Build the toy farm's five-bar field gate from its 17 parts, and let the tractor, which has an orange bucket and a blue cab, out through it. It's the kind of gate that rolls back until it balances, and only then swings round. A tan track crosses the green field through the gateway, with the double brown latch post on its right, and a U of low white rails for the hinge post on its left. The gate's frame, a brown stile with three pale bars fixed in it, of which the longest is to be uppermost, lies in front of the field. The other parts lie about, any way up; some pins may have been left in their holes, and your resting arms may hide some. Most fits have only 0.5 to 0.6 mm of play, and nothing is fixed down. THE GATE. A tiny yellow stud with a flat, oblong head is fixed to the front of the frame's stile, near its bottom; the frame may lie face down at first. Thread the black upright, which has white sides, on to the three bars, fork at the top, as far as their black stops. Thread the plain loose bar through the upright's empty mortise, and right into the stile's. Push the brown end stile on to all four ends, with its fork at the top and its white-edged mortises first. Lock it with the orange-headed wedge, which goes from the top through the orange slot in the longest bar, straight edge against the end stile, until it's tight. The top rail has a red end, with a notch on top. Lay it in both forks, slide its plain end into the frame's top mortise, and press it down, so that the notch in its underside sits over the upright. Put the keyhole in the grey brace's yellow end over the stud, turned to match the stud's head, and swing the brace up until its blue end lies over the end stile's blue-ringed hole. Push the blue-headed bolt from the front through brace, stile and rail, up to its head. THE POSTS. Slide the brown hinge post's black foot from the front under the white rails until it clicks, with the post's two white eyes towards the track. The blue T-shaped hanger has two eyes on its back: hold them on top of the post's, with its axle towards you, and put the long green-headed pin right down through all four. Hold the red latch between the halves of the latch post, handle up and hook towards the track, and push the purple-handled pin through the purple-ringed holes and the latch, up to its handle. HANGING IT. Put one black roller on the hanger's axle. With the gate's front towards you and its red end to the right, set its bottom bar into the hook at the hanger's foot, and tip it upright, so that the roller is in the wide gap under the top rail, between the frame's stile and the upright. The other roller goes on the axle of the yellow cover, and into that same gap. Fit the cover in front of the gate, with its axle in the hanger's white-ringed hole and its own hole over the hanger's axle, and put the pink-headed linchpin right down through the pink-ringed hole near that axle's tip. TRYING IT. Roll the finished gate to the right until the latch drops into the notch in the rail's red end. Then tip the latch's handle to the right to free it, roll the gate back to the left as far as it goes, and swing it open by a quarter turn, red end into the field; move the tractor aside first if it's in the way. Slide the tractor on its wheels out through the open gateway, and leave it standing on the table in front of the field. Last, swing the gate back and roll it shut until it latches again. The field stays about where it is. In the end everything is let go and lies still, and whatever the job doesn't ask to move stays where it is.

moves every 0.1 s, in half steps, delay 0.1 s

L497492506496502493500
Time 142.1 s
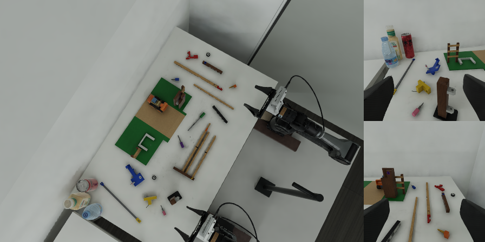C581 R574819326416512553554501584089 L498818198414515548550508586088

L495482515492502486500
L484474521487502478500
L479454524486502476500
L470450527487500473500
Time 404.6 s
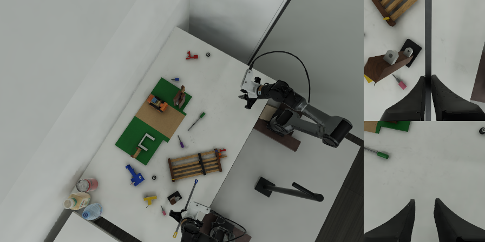C581 R567827329457588519537498593023 L503839201492597523592516464006

L520572474500498472494
L521562481501496474494
L521556485502496476494
L523554489503496473494
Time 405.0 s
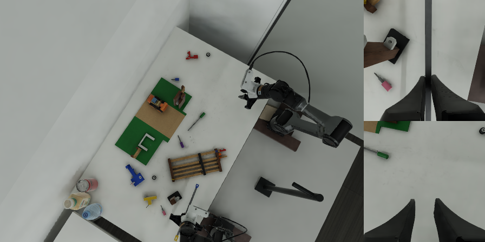C581 R567827329457588519537498593023 L504848196498598522593510464006

L522552494502496476494
L521552497503496477494
L522552501501498478494
L521548504502498480494
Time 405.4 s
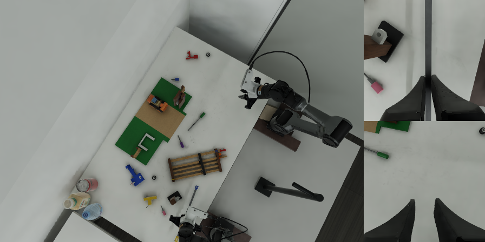C581 R567827329457588519537498593023 L504854195500598522593508465006

L522542506502498480494
L524538505502498480494
L525536504502498480494
L526532505502498480494
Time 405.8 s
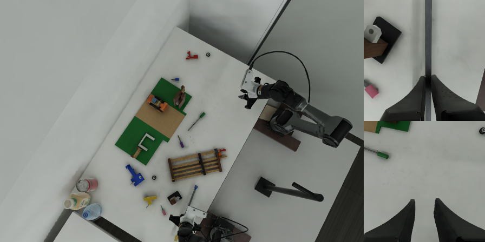C581 R567827329457588519537498593023 L504857194499598522594508466006

L526532505502498480494
L526534505501498478494
L525532504501498478494
L527526503501500478494
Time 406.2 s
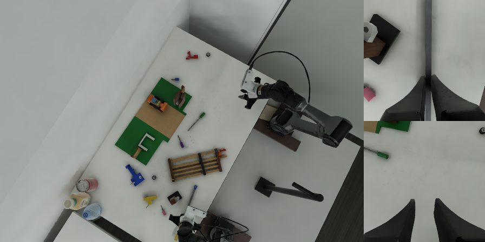C581 R567827329457588519537498593023 L503860194499598522594508466006

L528522504502500480494
L530520503502500480494
L528520504502498480494
L528520504501498478494
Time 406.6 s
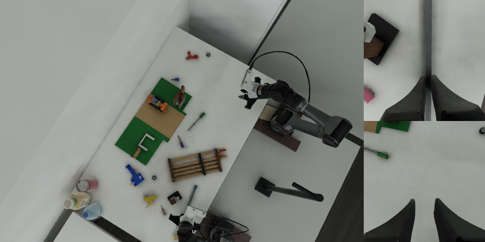C581 R567827329457588519537498593023 L504861195500598522594508466006

L525516504502498483494
L520510502502500487494
L514504501501500490494
L510502501500502493494
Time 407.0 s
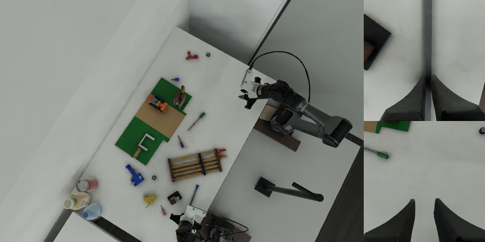C581 R567827329457588519537498593023 L506863195506597523594502466006

L505500501
hold
hold
hold
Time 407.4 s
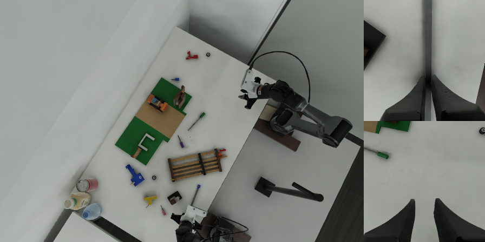C581 R567827329457588519537498593023 L507863195508597523594500466006

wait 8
L499500498500500500520
L499500498500500500520
L500500500501500502514
hold
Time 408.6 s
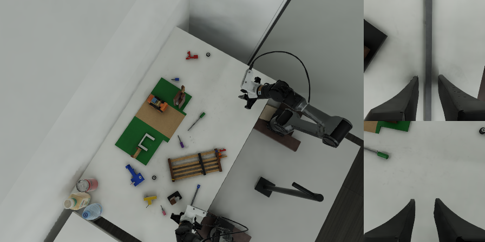C581 R567827329457588519537498593023 L507863195508597523594500466024

hold
hold
hold
L502490496499498498500
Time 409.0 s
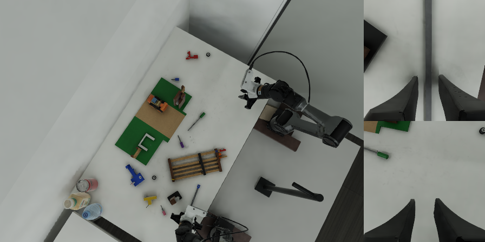C581 R567827329457588519537498593023 L507863195508597523594500466025

L505480492
L504468491
L499462491
L490446492497494499500
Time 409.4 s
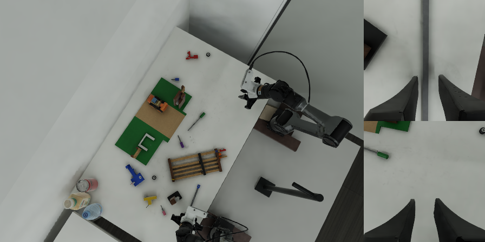C581 R567827329457588519537498593023 L508860194509597523594499467025

L483432491496486500500
L483434494495472499500
L486444496494462497500
L491462496491454493507
